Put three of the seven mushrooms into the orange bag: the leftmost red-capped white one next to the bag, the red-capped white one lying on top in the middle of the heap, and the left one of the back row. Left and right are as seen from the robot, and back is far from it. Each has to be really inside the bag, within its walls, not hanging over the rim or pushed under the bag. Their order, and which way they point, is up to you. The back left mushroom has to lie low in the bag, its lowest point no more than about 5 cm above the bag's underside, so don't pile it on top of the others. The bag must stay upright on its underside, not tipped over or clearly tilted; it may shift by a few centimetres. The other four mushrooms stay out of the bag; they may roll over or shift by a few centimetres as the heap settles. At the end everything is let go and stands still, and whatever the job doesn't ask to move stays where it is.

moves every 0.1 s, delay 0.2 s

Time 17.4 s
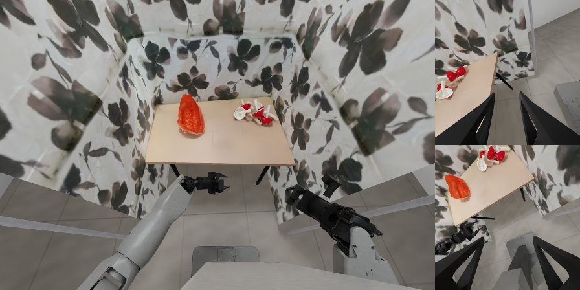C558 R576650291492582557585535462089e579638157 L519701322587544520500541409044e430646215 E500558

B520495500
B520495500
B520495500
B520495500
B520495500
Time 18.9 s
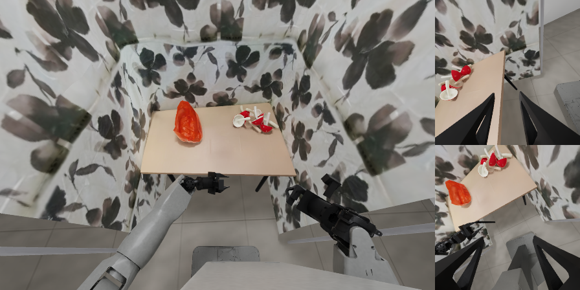C558 R568651290493582557584535460089e568639155 L511702322588544518498541409044e420647217 E500558

B520495500
B520495500
B520495500
B520495500
B520495500
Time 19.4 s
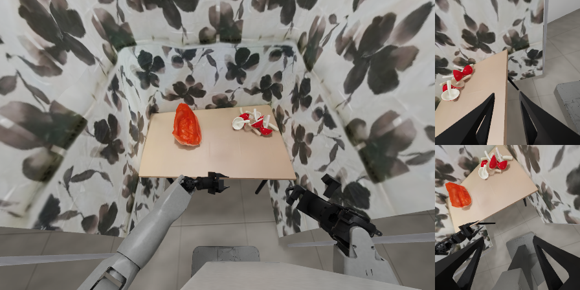C557 R572648294492582557585535461089e574637159 L515700325588544519499541409044e425644219 E500558

B520495500
B520495500
B519495500
B519495500
B519495500
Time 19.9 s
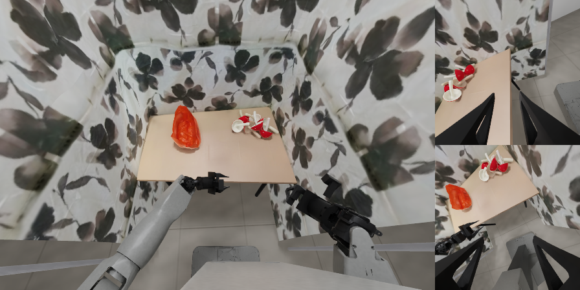C557 R569647294493582557584535460089e569635159 L513698326588544518498541409044e421643221 E500558

B520495500
B520495500
B520495500
B520495500
B520495500
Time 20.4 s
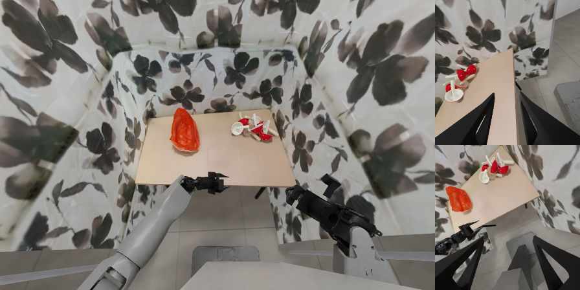C558 R569652292492582557585535461089e571640158 L512703324588544519499541409044e423648218 E500558

B520495500
B520495500
B520495500
B520494500
B520494500
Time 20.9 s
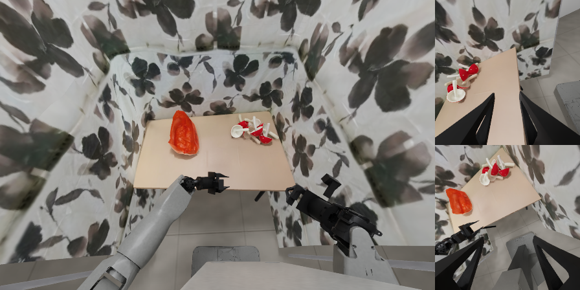C557 R569649293492582557585535461089e571637158 L512700324588544519499541409044e422645218 E500558

B520494500
B520495500
B520495500
B520495500
B520495500
